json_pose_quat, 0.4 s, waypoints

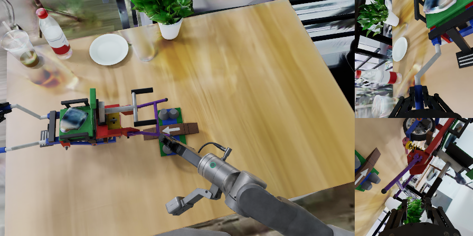R 379 76 195, 56 71 -43, -12 59 80, 31. L 434 539 187, 67 -56 -48, -67 -20 -71, 13. Camera 123 25 878, 43 4 -90, 10 -100 0
{"right": {"position": [0.379, 0.076, 0.195], "rotation": [0.289, 0.080, 0.843, 0.447], "gripper": 0.031}, "left": {"position": [0.434, 0.539, 0.187], "rotation": [0.063, -0.588, 0.628, -0.506], "gripper": 0.013}}

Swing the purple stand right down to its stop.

{"right": {"position": [0.393, 0.093, 0.186], "rotation": [0.349, -0.026, 0.904, 0.245], "gripper": 0.032}, "left": {"gripper": 0.000}}
